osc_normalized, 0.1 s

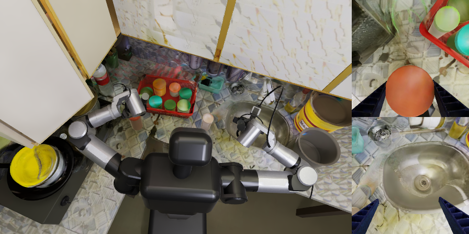R 358 -373 207, 63 -27 -73, -39 -92 0, 103. L 380 283 188, 31 22 -92, 50 -87 -4, 75. Camera -193 20 1269, 47 1 -88, 5 -100 1

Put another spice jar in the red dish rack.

[0.000, 0.000, 0.000, 0.000, 0.000, 0.000, -0.99, 0.004, 0.005, 0.005, 0.004, -0.001, 0.003, 0.33]
